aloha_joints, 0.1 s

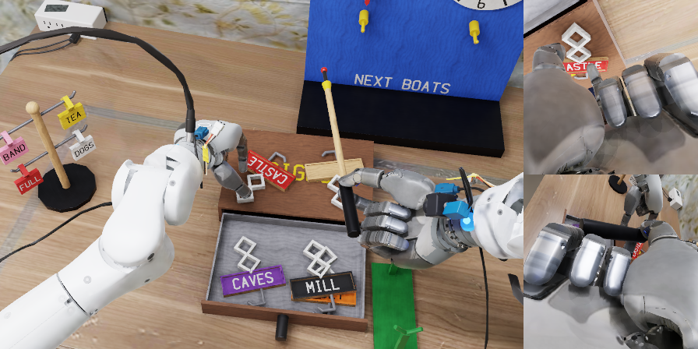R joints 4 -69 -69 -123 149 -27 -49, 506 -30 253, 26 96 -8, 6 7 100, 12, tips -39 -149 230, -39 -171 232, -15 -140 134, 6 -140 130, 26 -146 123. L joints 38 31 35 -109 58 39 -40, 602 130 94, 6 -20 -98, 94 33 -1, 35, tips -43 148 225, -43 193 226, -16 156 126, 5 157 121, 24 162 112. Camera 36 -18 883, 59 12 -80, 20 -98 0
[0.667, 0.543, 0.610, -1.898, 1.020, 0.686, -0.694, 0.37, -0.043, 0.148, 0.225, -0.043, 0.193, 0.226, -0.016, 0.156, 0.126, 0.005, 0.157, 0.121, 0.024, 0.162, 0.112, 0.078, -1.208, -1.209, -2.141, 2.593, -0.463, -0.851, 0.13, -0.039, -0.149, 0.230, -0.039, -0.171, 0.232, -0.015, -0.140, 0.134, 0.006, -0.140, 0.130, 0.026, -0.146, 0.123]

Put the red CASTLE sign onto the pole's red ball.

[0.666, 0.540, 0.612, -1.898, 1.027, 0.696, -0.696, 0.40, -0.043, 0.149, 0.225, -0.042, 0.193, 0.226, -0.016, 0.156, 0.126, 0.005, 0.157, 0.121, 0.024, 0.162, 0.112, 0.078, -1.208, -1.209, -2.141, 2.593, -0.463, -0.851, 0.00, -0.039, -0.148, 0.231, -0.039, -0.171, 0.232, -0.015, -0.140, 0.134, 0.006, -0.140, 0.130, 0.026, -0.146, 0.123]
